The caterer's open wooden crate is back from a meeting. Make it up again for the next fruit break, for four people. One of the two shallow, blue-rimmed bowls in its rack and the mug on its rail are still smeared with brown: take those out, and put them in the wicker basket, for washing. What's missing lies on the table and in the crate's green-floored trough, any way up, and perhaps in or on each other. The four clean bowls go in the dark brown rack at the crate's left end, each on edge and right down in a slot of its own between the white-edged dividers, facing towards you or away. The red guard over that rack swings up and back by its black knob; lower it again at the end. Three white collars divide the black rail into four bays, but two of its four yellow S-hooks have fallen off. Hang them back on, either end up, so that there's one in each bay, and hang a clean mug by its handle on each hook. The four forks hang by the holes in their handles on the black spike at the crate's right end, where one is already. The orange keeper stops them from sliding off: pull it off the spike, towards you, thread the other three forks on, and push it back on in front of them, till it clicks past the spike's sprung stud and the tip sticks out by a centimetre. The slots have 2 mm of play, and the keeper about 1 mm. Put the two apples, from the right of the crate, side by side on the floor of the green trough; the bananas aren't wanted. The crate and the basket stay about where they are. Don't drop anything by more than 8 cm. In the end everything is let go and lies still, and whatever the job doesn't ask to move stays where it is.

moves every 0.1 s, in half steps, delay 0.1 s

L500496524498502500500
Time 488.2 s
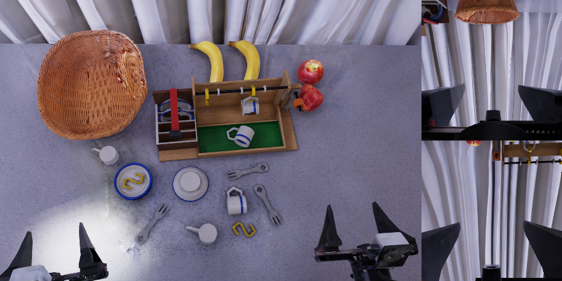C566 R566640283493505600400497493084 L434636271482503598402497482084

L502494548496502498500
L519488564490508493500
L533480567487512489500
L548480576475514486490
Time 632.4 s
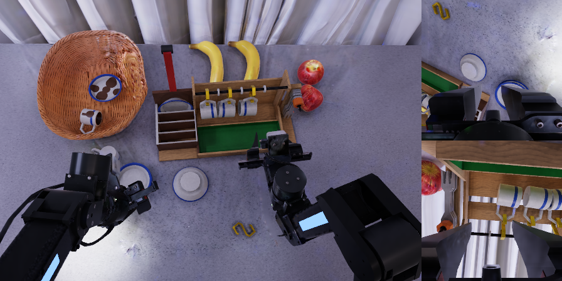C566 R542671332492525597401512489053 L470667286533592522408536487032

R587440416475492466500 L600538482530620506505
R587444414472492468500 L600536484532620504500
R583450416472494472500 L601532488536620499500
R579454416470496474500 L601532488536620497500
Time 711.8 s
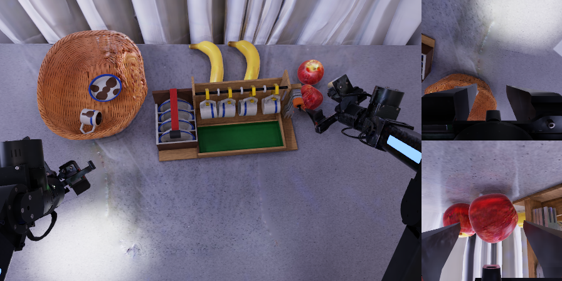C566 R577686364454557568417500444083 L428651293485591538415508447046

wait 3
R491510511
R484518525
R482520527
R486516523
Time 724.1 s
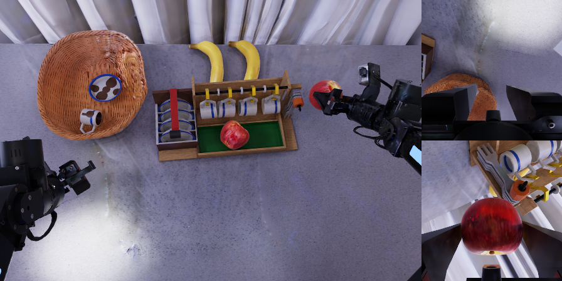C566 R568660349449550570421442484073 L428651293485591538415508447046

R413474431472500526490
R401504454480492504490
R398526468487486489490
R413548489513476465490
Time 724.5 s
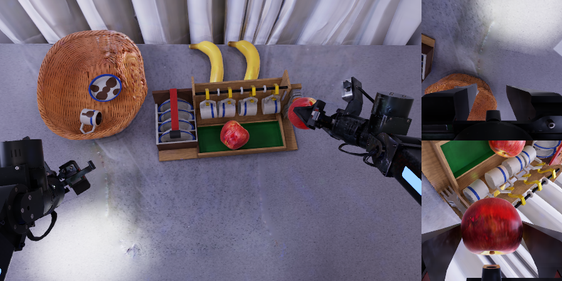C566 R550661338444558559425435491073 L428651293485591538415508447046

R425560504536464451490
R454564523555458442490
R471558534565458439490
R485548539562464447490
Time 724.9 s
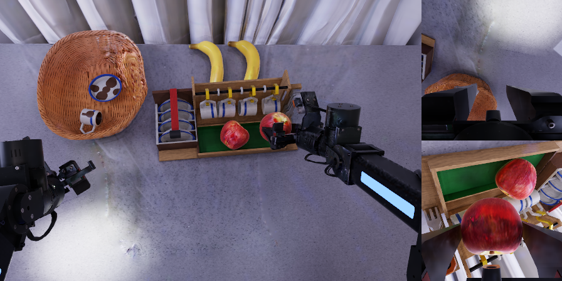C566 R540675338449562560414467461073 L428651293485591538415508447046

R487544535554470456490
R492542527538478471490
R494544522527486482490
R497532516517492493490
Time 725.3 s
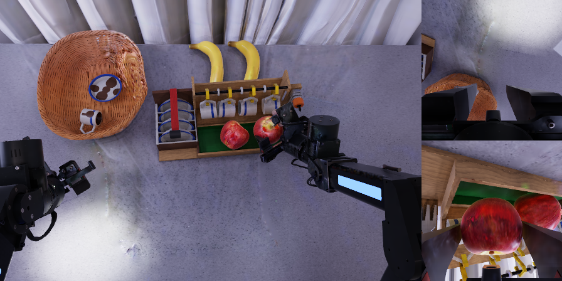C566 R539687342453559565417496444073 L428651293485591538415508447046

R495520512512496499490
R495500512510498501490
R495498508506498500490
R498498504
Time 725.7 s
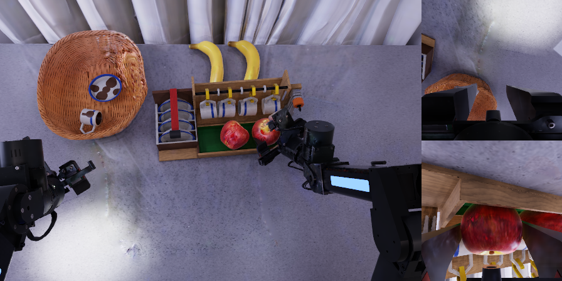C566 R539690343453557567418499443073 L428651293485591538415508447046

R498496504
R498496504
R498496504
R498496504
R498496504
R498498502
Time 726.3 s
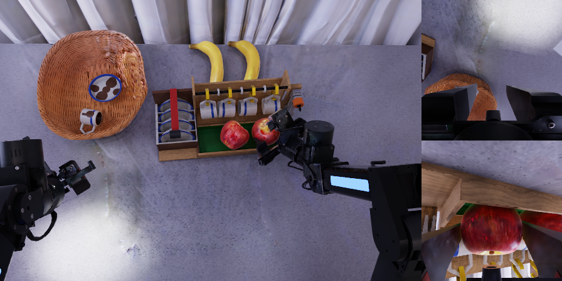C566 R539690343453557568418499443073 L428651293485591538415508447046

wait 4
R498498500500500500514
R498498500500500500512
R500498500500500500510
hold
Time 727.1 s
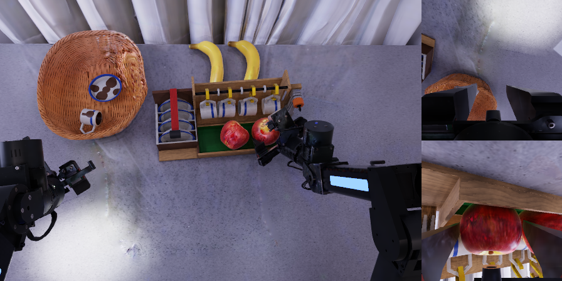C566 R538690343452557567418499443083 L428651293485591538415508447046

R511486485
R522474472
R538458453
R545450439
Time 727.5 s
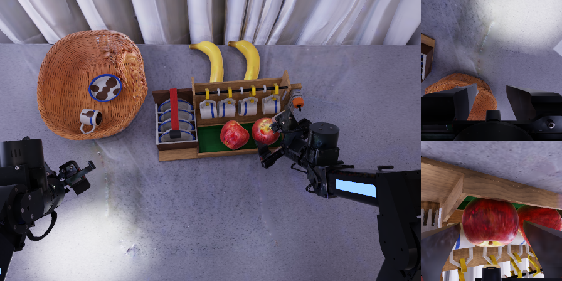C566 R542685338453556568418500443083 L428651293485591538415508447046

R556434426498512496500
R562422421499520492500
R573414417499530488500
R579414416495534486500
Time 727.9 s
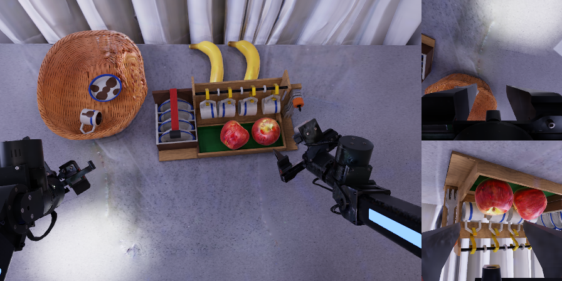C566 R553669324461556573413504451083 L428651293485591538415508447046

R577420416493536487500
R573426415493534489500
R559450430493528491500
R546466445492522493500
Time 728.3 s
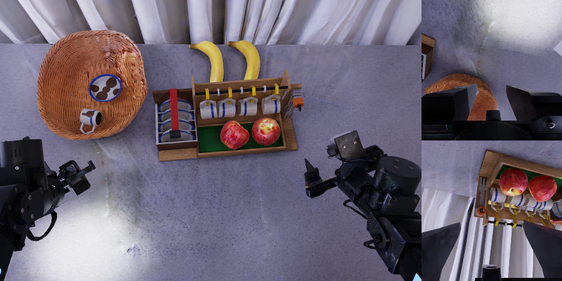C566 R565652311480558579406511469083 L428651293485591538415508447046

R527488468492514495500
R513498485496508498500
R506502496
R504498498
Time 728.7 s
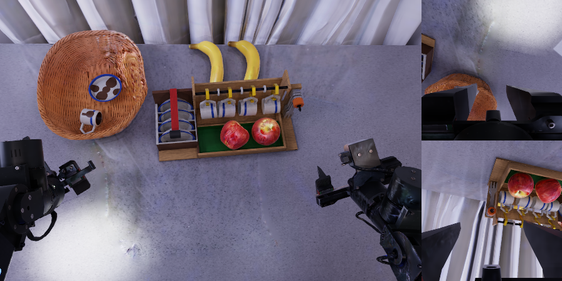C566 R568651307485561578404511473083 L428651293485591538415508447046

R504498498
R504498498
hold
hold
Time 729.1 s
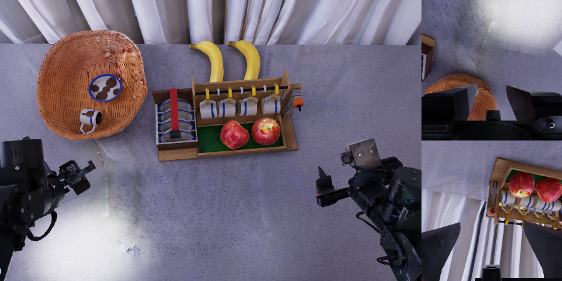C566 R568651307486561578404512474083 L428651293485591538415508447046

hold
hold
hold
hold
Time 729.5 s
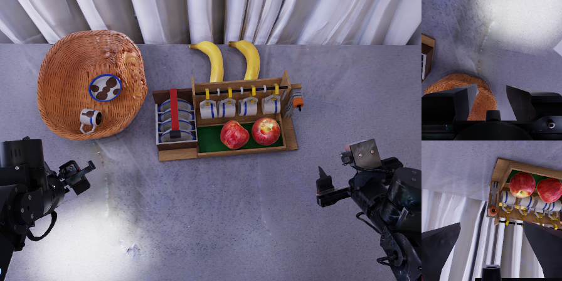C566 R569651307486561578404512474083 L428651293485591538415508447046

hold
hold
hold
hold
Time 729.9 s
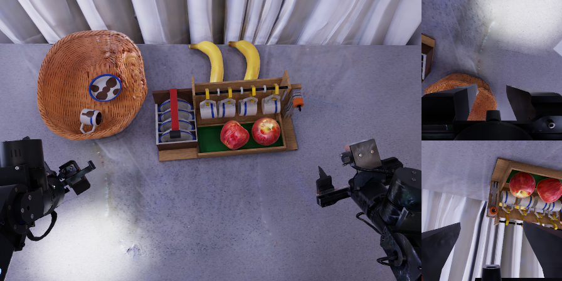C566 R569651307486561578404512474083 L428651293485591538415508447046

hold
hold
hold
hold
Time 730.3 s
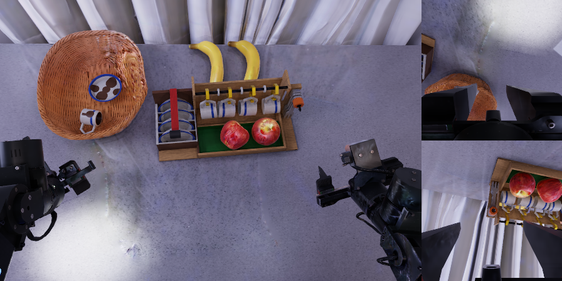C566 R569651307486561578404512474083 L428651293485591538415508447046

done
